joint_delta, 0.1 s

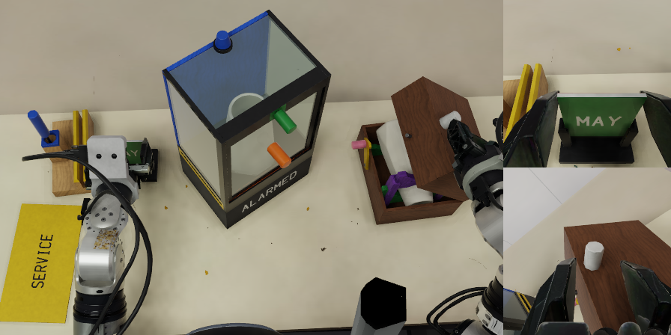R joints -33 -48 -37 -2 98 63 -44, 360 -311 200, 92 -3 -40, -25 -81 -52, 33. L joints -37 14 6 -8 -13 55 8, 422 162 92, 94 -2 -34, -2 -100 0, 59. Camera -9 2 875, 44 -4 -90, -5 -100 1

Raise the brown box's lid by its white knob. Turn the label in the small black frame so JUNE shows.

R550451444434542566485501 L468506516460486577509459
